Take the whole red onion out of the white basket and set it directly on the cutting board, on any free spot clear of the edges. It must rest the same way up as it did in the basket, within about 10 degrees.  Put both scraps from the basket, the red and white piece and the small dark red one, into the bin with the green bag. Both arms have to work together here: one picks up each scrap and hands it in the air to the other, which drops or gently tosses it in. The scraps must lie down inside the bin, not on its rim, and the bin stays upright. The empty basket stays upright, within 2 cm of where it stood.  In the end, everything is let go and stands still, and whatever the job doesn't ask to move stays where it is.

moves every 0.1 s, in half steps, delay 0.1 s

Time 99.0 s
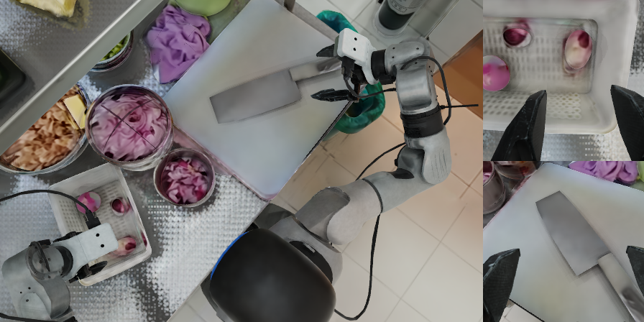C577 R535675338418557511518506598083e581664292 L435693256519597513543503410046e449651208

L509540511496516507500
L502514513503506506500e502490507
L500498514504504504500e503484506
L500490511
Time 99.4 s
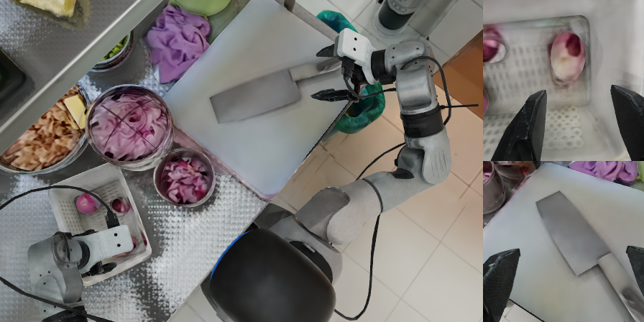C577 R535675338418557511518506598083e581664292 L436702256518598504535498406046e448653210

L502490513
L499486516507500501500
L497484514509500503500
L497486511506500503500
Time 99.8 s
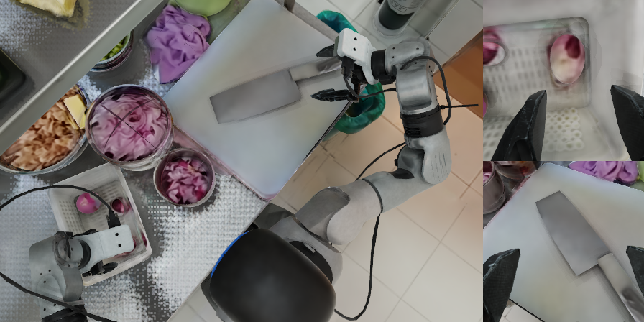C577 R535675338418557511518506598083e581664292 L437702256518598504534498406046e448651210

L500490508
L500494506
hold
hold
